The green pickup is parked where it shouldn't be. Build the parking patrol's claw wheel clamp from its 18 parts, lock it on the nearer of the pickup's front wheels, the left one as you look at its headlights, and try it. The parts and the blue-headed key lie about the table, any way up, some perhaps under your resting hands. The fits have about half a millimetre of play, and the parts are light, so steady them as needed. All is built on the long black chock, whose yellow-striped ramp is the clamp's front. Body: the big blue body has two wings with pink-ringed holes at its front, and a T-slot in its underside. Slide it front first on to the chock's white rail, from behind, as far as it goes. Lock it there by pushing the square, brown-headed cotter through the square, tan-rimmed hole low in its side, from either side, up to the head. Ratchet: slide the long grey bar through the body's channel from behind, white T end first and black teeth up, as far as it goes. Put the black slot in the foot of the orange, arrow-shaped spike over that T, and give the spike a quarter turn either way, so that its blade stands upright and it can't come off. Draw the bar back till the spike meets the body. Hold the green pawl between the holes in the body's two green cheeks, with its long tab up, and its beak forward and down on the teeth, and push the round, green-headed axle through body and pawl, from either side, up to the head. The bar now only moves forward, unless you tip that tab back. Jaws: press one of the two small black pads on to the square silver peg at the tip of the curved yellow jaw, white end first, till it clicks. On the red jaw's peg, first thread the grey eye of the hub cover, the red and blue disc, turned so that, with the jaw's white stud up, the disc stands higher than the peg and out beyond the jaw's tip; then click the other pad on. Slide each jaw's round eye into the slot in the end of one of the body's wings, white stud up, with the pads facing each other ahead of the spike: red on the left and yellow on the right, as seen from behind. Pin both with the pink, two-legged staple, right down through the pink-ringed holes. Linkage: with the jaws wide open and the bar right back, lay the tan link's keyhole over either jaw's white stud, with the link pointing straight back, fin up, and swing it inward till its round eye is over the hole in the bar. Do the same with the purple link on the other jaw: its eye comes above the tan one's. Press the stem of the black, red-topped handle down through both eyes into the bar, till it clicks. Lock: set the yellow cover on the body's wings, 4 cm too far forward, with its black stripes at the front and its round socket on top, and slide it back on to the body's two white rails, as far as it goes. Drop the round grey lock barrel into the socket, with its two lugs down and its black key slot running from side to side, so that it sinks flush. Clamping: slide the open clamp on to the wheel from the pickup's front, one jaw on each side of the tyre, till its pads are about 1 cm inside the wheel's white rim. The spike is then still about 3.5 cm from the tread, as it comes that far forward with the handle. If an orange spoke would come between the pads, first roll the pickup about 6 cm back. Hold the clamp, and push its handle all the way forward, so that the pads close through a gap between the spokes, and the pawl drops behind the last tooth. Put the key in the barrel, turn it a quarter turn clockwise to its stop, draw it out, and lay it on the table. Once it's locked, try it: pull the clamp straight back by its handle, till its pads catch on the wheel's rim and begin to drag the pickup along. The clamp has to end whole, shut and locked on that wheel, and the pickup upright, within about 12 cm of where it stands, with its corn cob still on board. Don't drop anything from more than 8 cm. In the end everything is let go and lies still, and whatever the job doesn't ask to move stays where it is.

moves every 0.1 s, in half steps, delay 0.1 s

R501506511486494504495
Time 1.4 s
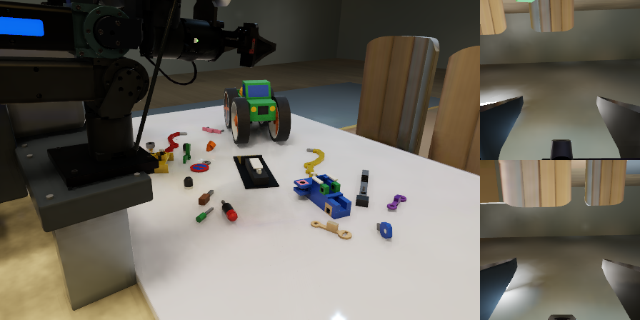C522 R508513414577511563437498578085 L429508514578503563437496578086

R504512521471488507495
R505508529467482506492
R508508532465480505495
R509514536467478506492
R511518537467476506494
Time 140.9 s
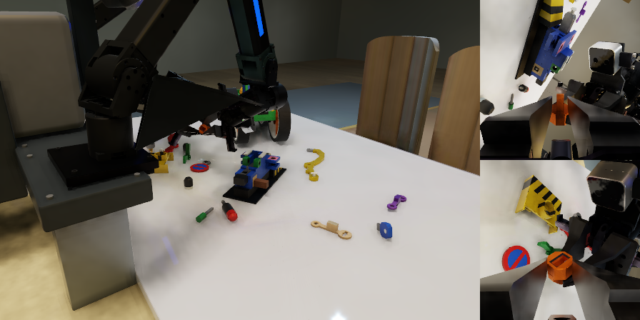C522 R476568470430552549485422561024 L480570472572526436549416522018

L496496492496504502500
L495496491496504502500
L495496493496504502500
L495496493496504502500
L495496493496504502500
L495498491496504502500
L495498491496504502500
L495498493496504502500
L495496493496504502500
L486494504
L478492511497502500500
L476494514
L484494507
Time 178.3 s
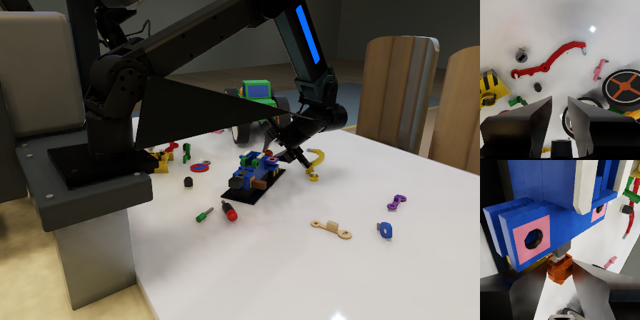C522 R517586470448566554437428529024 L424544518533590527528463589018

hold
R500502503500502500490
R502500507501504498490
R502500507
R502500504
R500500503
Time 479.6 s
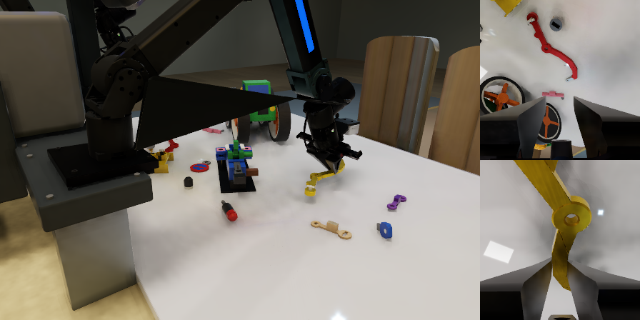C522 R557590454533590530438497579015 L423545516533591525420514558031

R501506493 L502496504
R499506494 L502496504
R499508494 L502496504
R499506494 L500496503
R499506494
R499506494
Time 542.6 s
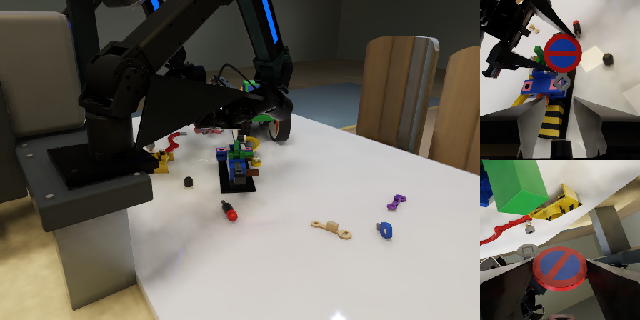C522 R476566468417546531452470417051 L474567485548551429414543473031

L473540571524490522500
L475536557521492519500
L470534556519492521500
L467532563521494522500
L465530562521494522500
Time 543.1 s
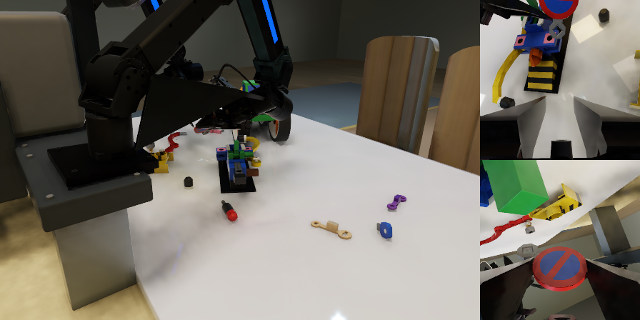C522 R476566468417546531452470417051 L469573500545568442411536472031

L459528560520494524500
L455528559518494525500
L455526559520494524500
L451524558518496525500
L447520560517498527500
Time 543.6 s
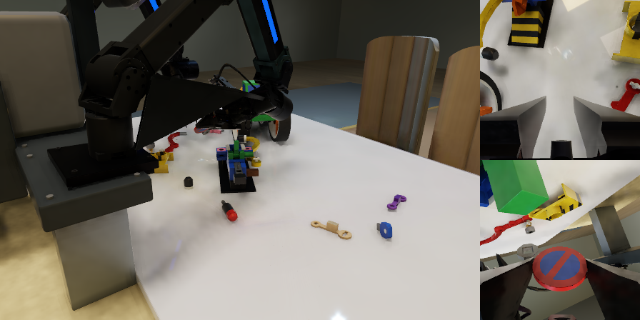C522 R476566468417546531452470417051 L461578514536582456407526472031

L445518558515496525500
L439516556514496527500
L436516554516498528500
L434514552516498528500
L455510533509500520500
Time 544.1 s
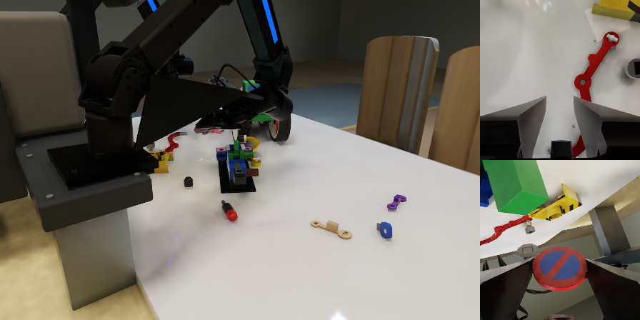C522 R476566468417546531452470417051 L450580528522592467405513471031

L460516524506500518500
L461520520506500518500
L458522523506500518500
L464518522506500515500
L474512513504500511500
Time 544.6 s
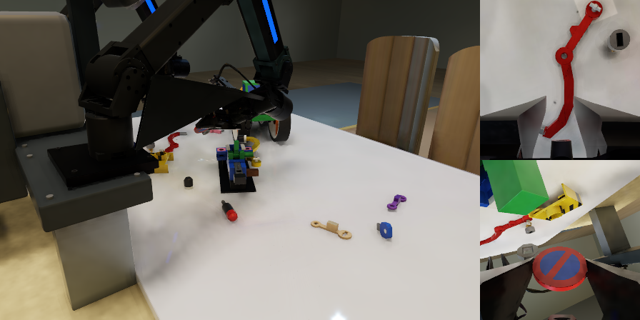C522 R476566468417546531452470417051 L443583534512595472404504471031

L483516505504500508500
L490520500502500507500
L491524498
L491522498
L493522499
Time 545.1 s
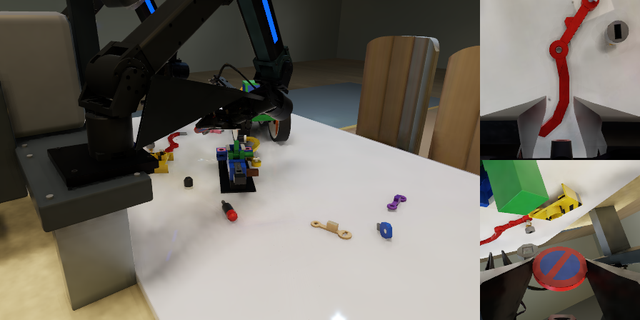C522 R476566468417546531452470417051 L441586534510596473404502472031

L493522499
L491518498
L492512501
L492508501
L492506501
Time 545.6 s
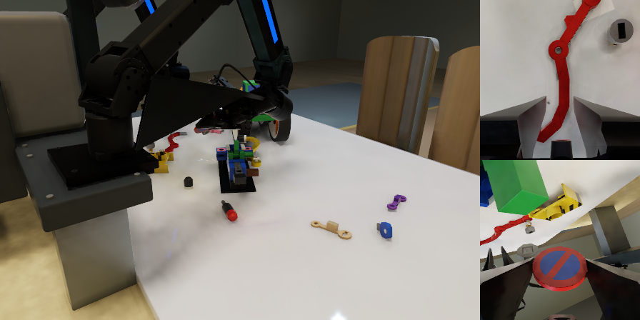C522 R476566468417546531452470417051 L441588534510596473404502472031

L492506501
L490506502
L492506501
L492506501
L490506502
L490506502
L490506502
L492506501
L492506501
L493504502
L494504501
L494504501
L494504501
L494504501
L494504501
L494504501
L494504501
L494504501
L496502502
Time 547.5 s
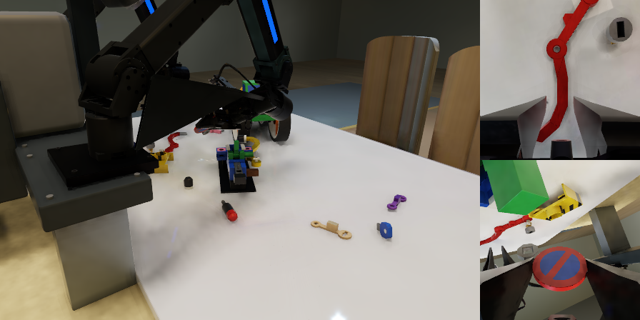C522 R476566468417546531452470417051 L441589534509596474404501471031

hold
hold
hold
L497514497
L498524496
L500526497
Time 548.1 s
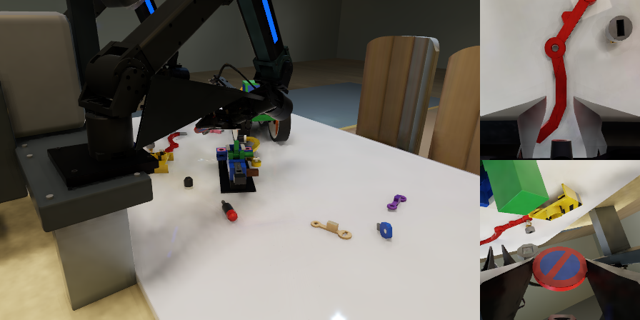C522 R476566468417546531452470417051 L440590534508596474404500471031

L501520498
L503516497
L503516497
L501516496
L501516496
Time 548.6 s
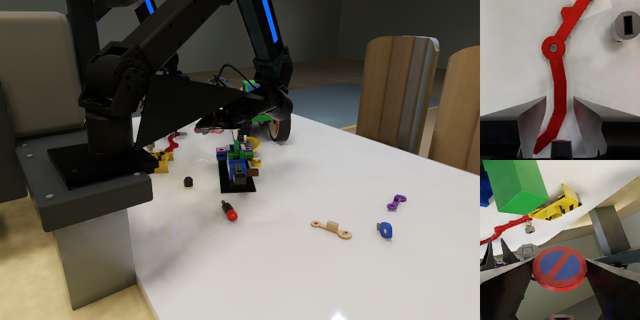C522 R476566468417546531452470417051 L440595533508596474404500471031

L503512497
L503506497
hold
L500502500500500500476
L500502500500500500476
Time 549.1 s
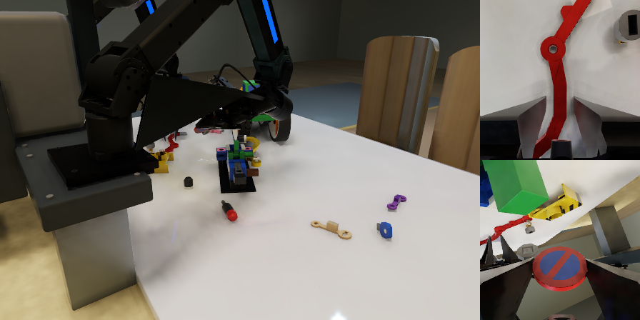C522 R476566468417546531452470417051 L440597533508596474404500471025

L500500500500500500488
L500500500500500500493
L500500500500500500493
L500500500500500500493
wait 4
R503492503487508503490 L500472500
R508482506473518504490 L502442501
R509478508472520503490 L504420501
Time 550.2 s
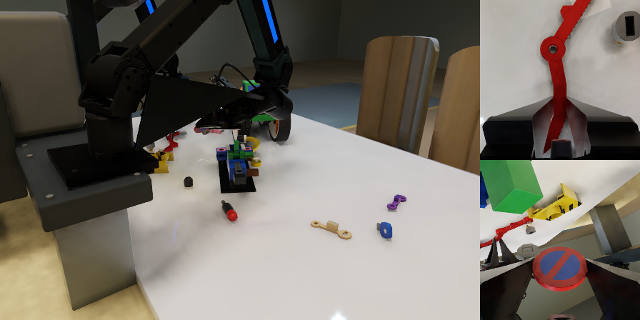C522 R476565468417547531450466420051 L440594533507596474404500471015

R507480508475518503490 L504418501
R503486505476516504490 L501420498
R502490504483510502490 L500444500
R503490505485512503490 L503444497498504499490
R503486505482514503490 L505432491498508496490
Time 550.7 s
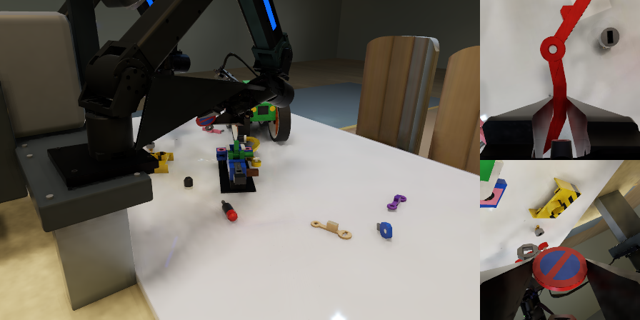C522 R477561469420551533442452434051 L441578534508596474404500471015

R505482507479516504490 L509416489499510494490
R503488505486512501490 L509442492499506494490
R505486507482516503490 L518460481498518490490
R507482508473522504490 L530462473497530482490
R508474509469526506490 L541464469499540476490
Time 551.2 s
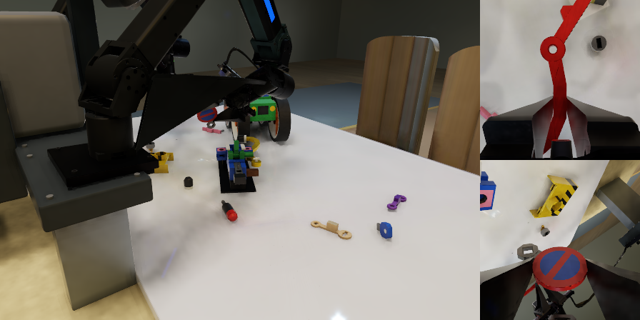C522 R478558470423553534437441450051 L443566532509596474402503480015

R508474509468528508490 L544474471500540474490
R508474506468528508490 L543486473500540474490
R509474508469530506490 L544492474500540474490
R508474509471530507490 L545494472501540473490
R508474509471530507490 L547496471501540473490
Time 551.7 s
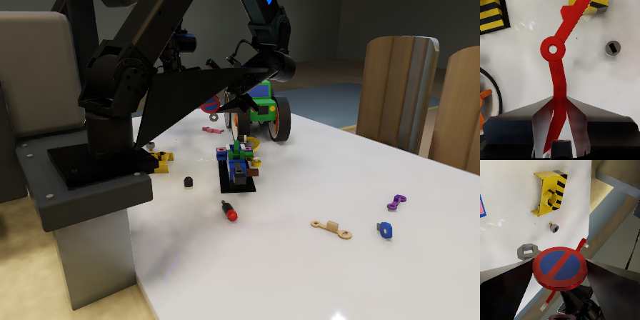C522 R480552471427558537433428481051 L451562525516594471402520510015

R507474508471530507490 L545496470501540473490
R508474509472532509490 L544496468500540472490
R508474509472532509490 L542496467500540472490
R509474508474532507490 L542496467501540470490
R509474508475532508490 L540496466503540471490
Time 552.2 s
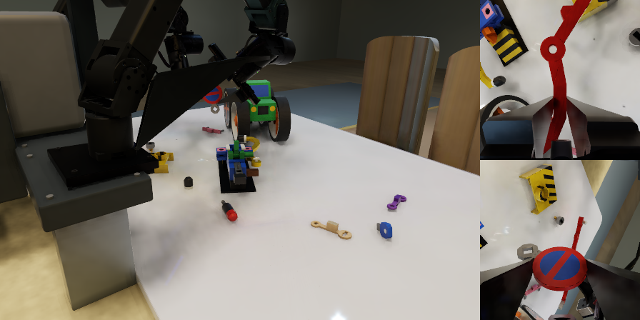C522 R481545472432562540438423514051 L460563519523591466415536539015

R508474509475534508490 L540494466503540471490
R508474509477534510490 L540494463501540470490
R510474510477534510490 L540494463500540469490
R516480518480530509490 L539492462502540468490
R521488528482528506490 L539490462502538468490
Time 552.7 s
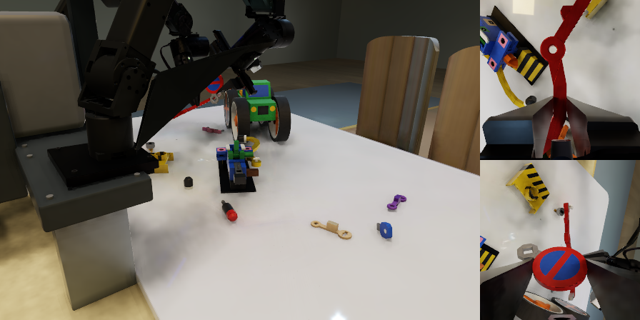C522 R483539473437564544453424544051 L467563511528588461438548563015

R517494524490516502490 L538488459501538467490
R508500512497506500490 L538486459501538467490
R505502507 L536488459501538467490
R505502507 L535488456501538467490
R505502507 L532488457502538466490
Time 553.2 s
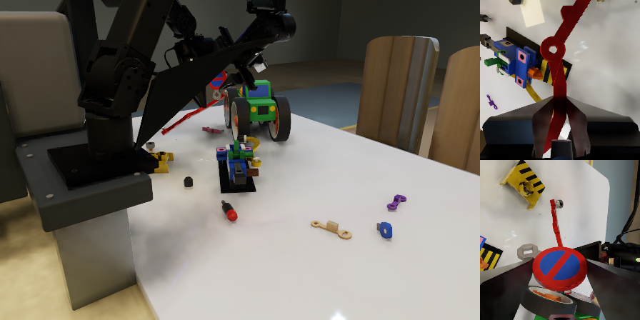C522 R485538476439565545459425553051 L473562503533583455469555578015

R503500505 L531486455500538464490
R503500505 L532486454500538464490
R503500505 L532488454500538464490
R503500505 L530492457499536466490
R505500504 L524494460500532469490
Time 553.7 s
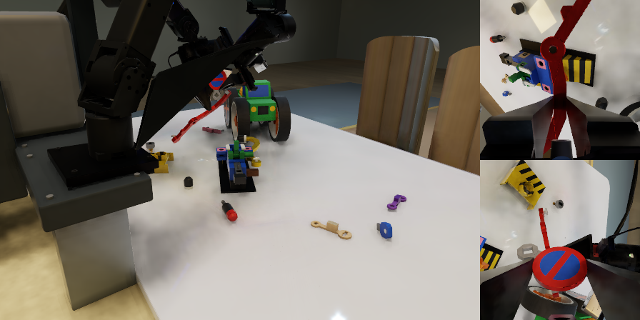C522 R484538476439565545459426553051 L479562494536577448504555584015

R505500504 L521494468499526473490
R505500504 L517496475496518479490
R503500505 L515500481495512483490
R505500504 L513502484496510486490
R503502503 L513502484496510486490
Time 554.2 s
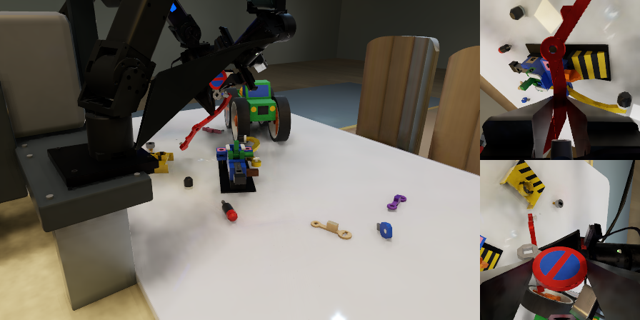C522 R485538476439565545459425553051 L481565489537574444522551583015

R503502503 L511500483496508486490
R503502503 L511500483496508486490
R503502503 L511494486494506488490
R503502503 L510490488495506491490
R503502503 L510488490493504492490
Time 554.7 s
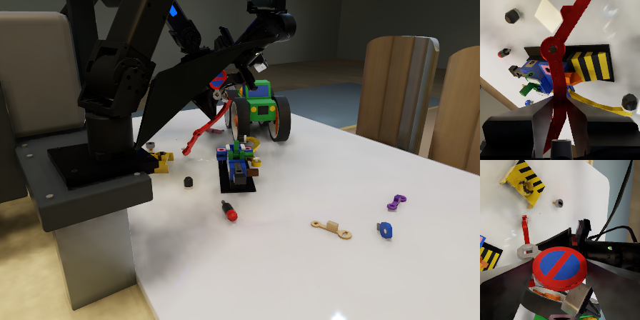C522 R485538476439565545459425553051 L482567488537573443527550582015

L509488492493504492490
L508488491493502492490
L508486491492502494490
L508486491492502494490
L508486491492502494490
L508486491493502492490
L508486491495502493490
L508486491495502493490
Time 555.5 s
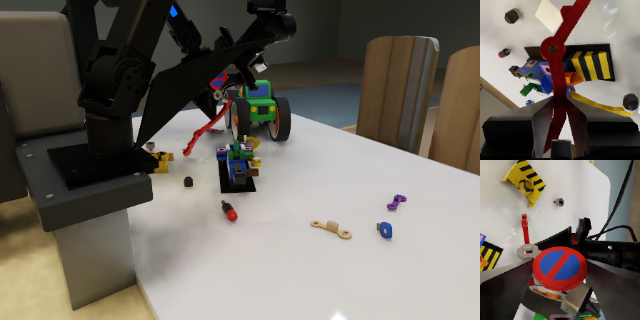C522 R485538476440566546459426553051 L482567488537573443528550582015

L508486493495502493490
L508486493495502493490
L508486493495502493490
L508486493495502493490
L508486493495502493490
L508488493495502493490
L507490498497502495490
L506494499
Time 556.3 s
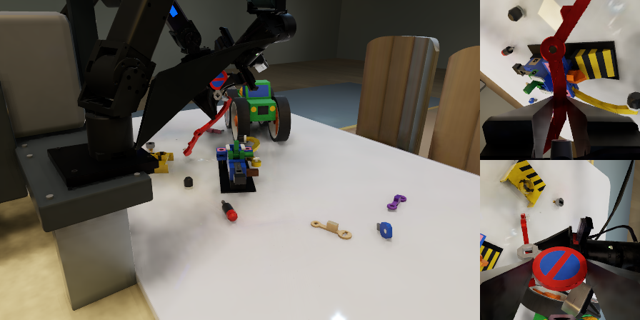C522 R485538476440566546459426552051 L482566487538571441530551581015

L503496500
hold
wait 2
R503502505498502499490
R505504509498504499490
R507506511496506499490
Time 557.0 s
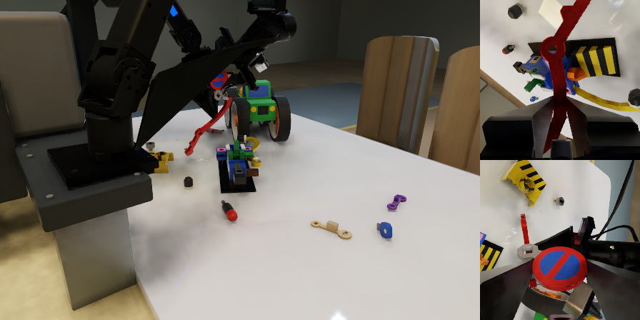C522 R486538477440566546459426553051 L483566487539571441531551581015

R506506512496506499490
R504504508
R499500504
R499500502
hold
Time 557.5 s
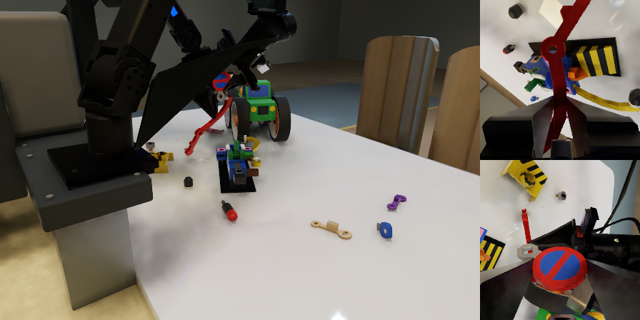C522 R487539478442567546459427555051 L483566487539571441531551580015

R500500503
R501498506
R502500507
R502502507
R502504507
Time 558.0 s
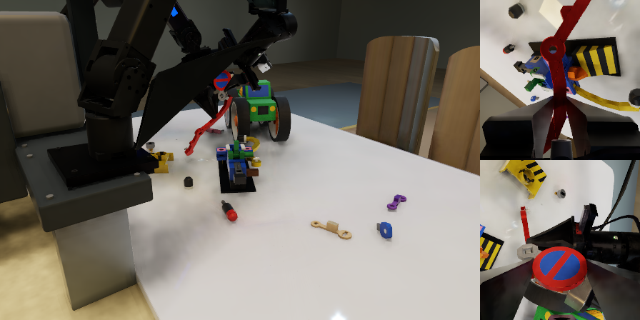C522 R487539480442567547459427555051 L483566487539570441531551580015

R504504508
R502502504
hold
hold
hold
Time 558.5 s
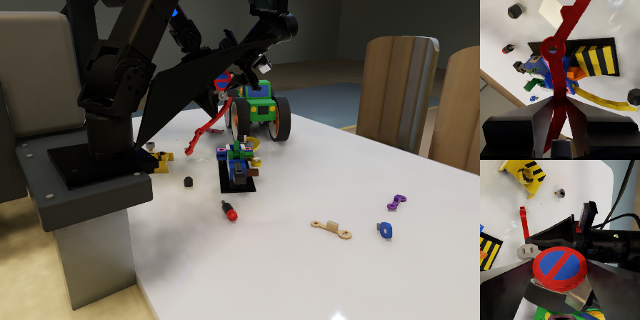C522 R488539481442567546460427555051 L483566487539571441530551581015

R505504507
R507506511
R508506512500498497490
R510506513 L499498494
R512506517 L501498493
R513506518504498495490 L501498493
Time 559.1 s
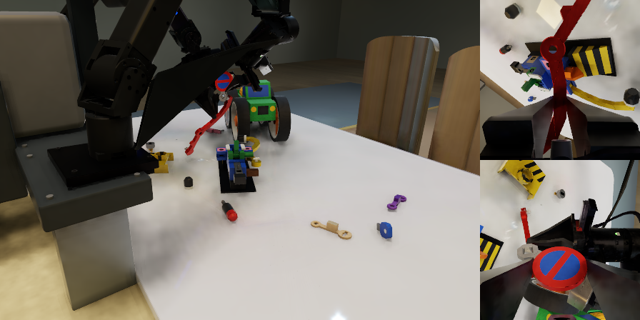C522 R489540482441567545460428556051 L483566488539571442530550581015

R507504513
R504504511
R504504508
R502504504
R502502504
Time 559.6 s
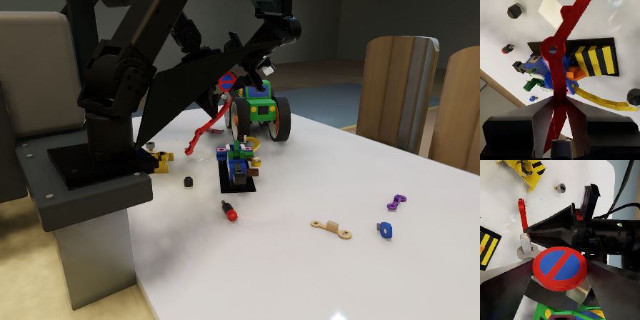C522 R490541485441567545460428556051 L483566487539571441530551581015

R502502504
R503502503
R502502504
R502502504
R502502504
R502502504
R502502504
R502502504
R502502504
R502502504
R502502504503500497514
R502500504501500498511
R500500500500500500507
R493500492 L498504509
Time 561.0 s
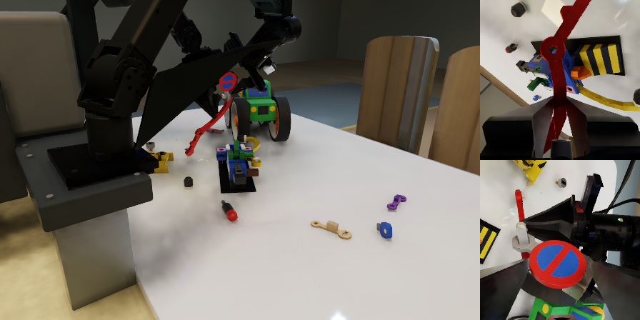C522 R491541486443568546458427554061 L483565486539569439532552579015

R493500492 L497504510
R493500492496500505500 L498504509
R492500491496500505500 L498504506
R492500491496500505500 L499502504
R492498491496500505500 L499502504
R492498491496500505500 L499504504
R492498491496500505500 L499504504
R492498491496500505500 L499502504
R493498492496500505500 L499502504
R493498492496500505500 L499504504
R493498492496500505500 L499504504
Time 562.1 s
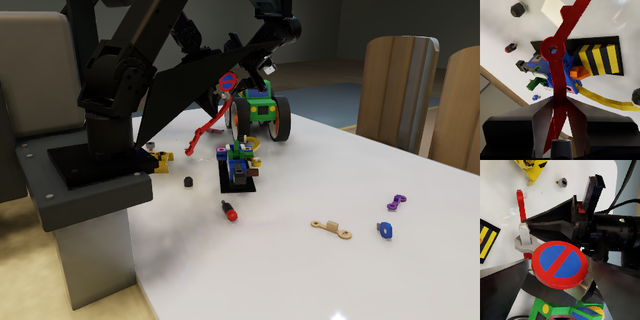C522 R491542486443568546457427554061 L483565486539569439531552580015

R495498493 L499502504
R495498493 L499502504
R495498493 L499504504
R497498495 L499504504
R497498495 L499502504
R497498495 L499504504
R497498495 L499504504
R497498495 L499502504
R495498496 L499504504
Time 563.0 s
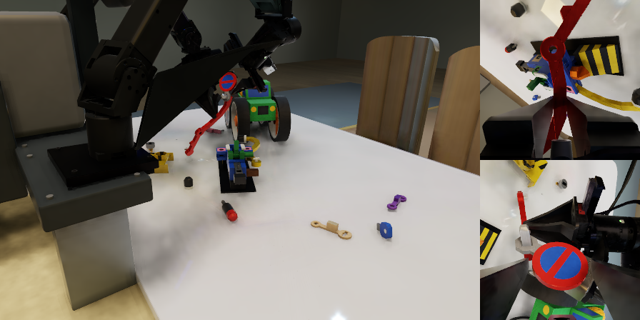C522 R491542486443568546458428554061 L483565486539569439531552580015

R496498499 L499504504
L499502504
L499502504
L499504504
L499504504
R507480488500498500500 L499504504
R517460475500496500500 L499502504
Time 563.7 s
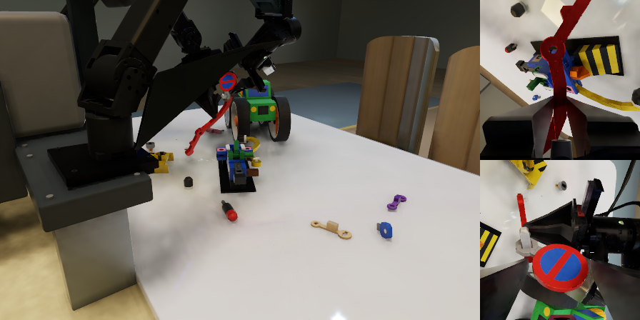C522 R491541485442568545458428555061 L483565486539569439531552580015

R511472470508484491500 L499504504
R501494473515474481500 L499502504
R489516478516466477495 L493486499495492506490
R488524480517466475495 L487470494487484513490
R488524480517466475494 L483468492479476516490
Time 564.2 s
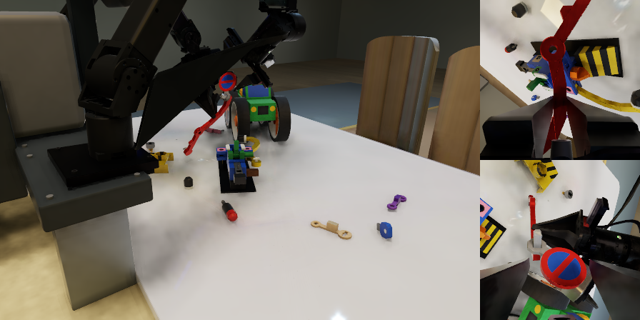C522 R491539480441569541445428542058 L482564486539570440528553580015

R489524481520464475500 L480476489474472520490
R491522482520464475500 L479488488473472524490
R491522482520464475500 L480490489474472523490
R492520481519464477495 L479490488474470523490
R492520481520462478495 L479492491474470523490
